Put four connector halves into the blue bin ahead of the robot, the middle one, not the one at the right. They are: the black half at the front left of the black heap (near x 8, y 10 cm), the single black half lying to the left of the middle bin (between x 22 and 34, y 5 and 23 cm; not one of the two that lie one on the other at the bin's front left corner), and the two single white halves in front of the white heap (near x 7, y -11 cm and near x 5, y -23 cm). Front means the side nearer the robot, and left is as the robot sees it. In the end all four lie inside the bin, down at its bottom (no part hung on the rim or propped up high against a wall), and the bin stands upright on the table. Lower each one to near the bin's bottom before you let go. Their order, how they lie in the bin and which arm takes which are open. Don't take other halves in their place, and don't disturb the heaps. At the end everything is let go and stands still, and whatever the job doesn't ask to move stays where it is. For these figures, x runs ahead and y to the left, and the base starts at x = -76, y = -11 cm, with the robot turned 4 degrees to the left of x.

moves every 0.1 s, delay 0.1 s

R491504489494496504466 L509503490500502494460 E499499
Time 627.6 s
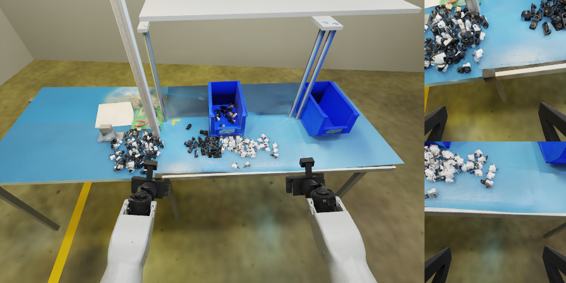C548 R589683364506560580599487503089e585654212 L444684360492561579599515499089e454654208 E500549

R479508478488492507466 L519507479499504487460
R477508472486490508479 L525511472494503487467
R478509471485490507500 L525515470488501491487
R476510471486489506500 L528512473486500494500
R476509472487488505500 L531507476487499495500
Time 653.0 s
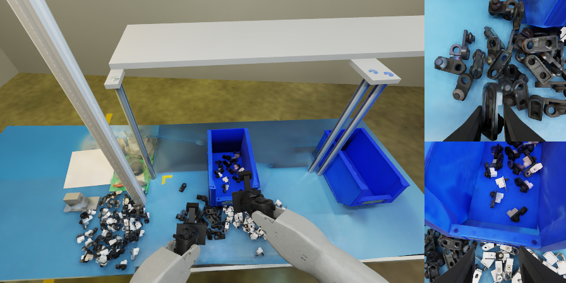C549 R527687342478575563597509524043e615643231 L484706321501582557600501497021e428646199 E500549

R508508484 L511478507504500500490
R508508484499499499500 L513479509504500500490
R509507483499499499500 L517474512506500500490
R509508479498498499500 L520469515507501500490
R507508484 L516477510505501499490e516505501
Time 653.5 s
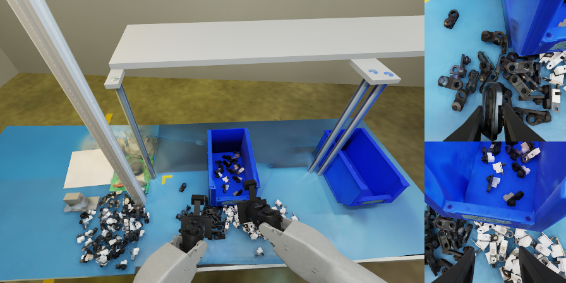C549 R530689334477576561596508526043e620641225 L491694325502577564600501497021e431648200 E500549

R509509483498498498500 L515479512505500500490e519506502
R510509480498497498500 L520479513505500500490
R511510479498497498500 L520478515505500500490
R515513474497496497500 L521477519505500500490
R515514469497495497500 L521476523505500500490
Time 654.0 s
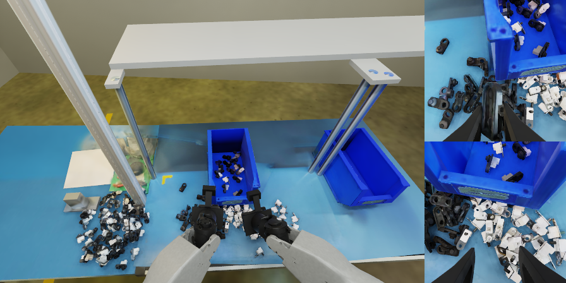C549 R535694325477578557595506531043e627638220 L500684332502572569600501496021e439650204 E500549

R517514467496494497500e521488482 L522479526505500500490e530507516
R518516466496494496500 L522482528505499501490e533506517
R518517466496494495500 L526488527
R519515468496494495500 L523491529501500500490
R518517470495494496500 L520492533
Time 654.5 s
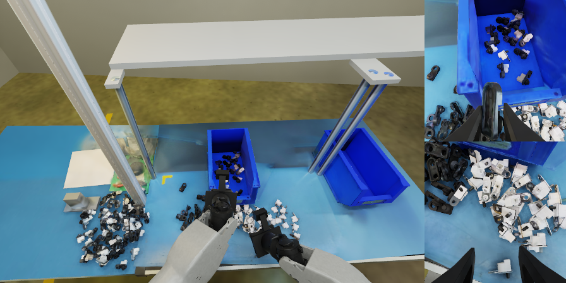C549 R543701309476583550591502541043e636633214 L512677344503568573600501495021e452652214 E500549

R518519471495495495500 L519495534501500502490e530500527
R515521478496497496500 L518500534e531499527
R511522485496499497500e507494502 L518504533499500501490
R506513493497500498500e505496505 L520508531497501500490
R504504500 L516510532496501500490
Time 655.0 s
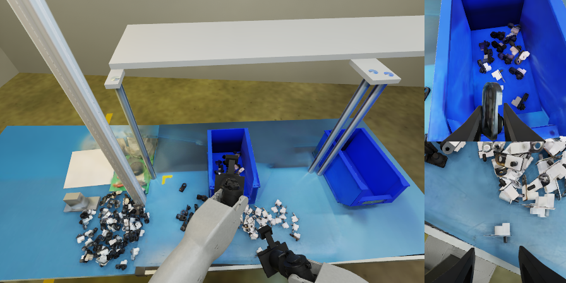C549 R548711297478589541588501547043e642629212 L517679361500569573600505496021e462651229 E500549

R503497506 L512515531495502500490
R502497505 L510519529494503500490
R502499502 L506523526493503501490
R502500501 L504526524493503501490
R502500501 L502528520492504501490
